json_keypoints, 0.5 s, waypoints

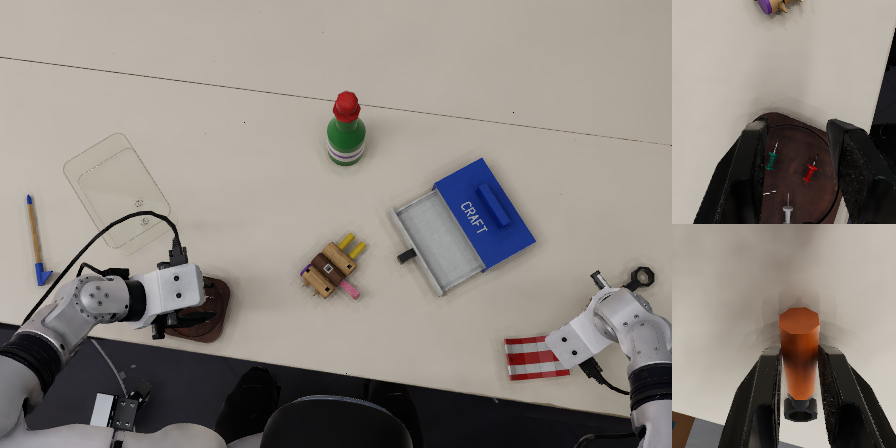R 264 -342 16, 18 -20 -96, 73 69 0, 19. L 198 192 69, 21 -63 -75, -95 -32 0, 33. Camera 88 7 970, 25 3 -97, 14 -99 0
{"right": {"points": [241.9, -317.9, 131.5, 249.9, -355.2, 16.1, 278.1, -328.4, 16.0]}, "left": {"points": [172.6, 267.6, 158.3, 172.4, 183.2, 68.9, 223.1, 200.2, 68.7]}}

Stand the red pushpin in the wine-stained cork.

{"right": {"points": [241.9, -317.6, 131.5, 256.8, -348.6, 16.1, 271.3, -334.8, 16.0]}, "left": {"points": [186.1, 333.6, 149.0, 159.0, 253.7, 59.7, 211.9, 252.9, 60.0]}}
